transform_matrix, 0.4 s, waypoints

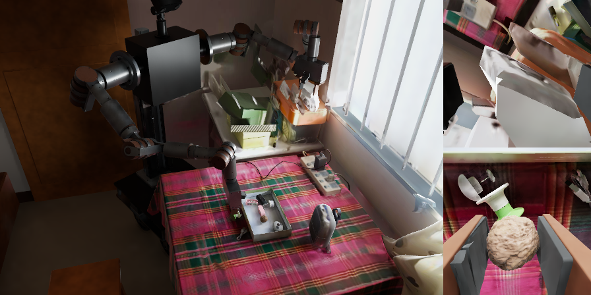R 612 -173 70, 6 5 -100, 86 -52 2, 30. L 478 427 344, 0 2 -100, -100 -3 0, 72. Camera 1400 -949 1117, -61 55 -56, 67 74 0
right matrix: 0.513 0.856 0.059 0.612 0.855 -0.516 0.053 -0.173 0.076 0.023 -0.997 0.070; gripper: 0.030
left matrix: 0.028 -1.000 0.001 0.478 -0.999 -0.028 0.022 0.427 -0.022 -0.001 -1.000 0.344; gripper: 0.072

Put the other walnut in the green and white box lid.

right matrix: 0.463 0.850 0.252 0.670 0.820 -0.519 0.242 -0.125 0.337 0.095 -0.937 0.073; gripper: 0.025
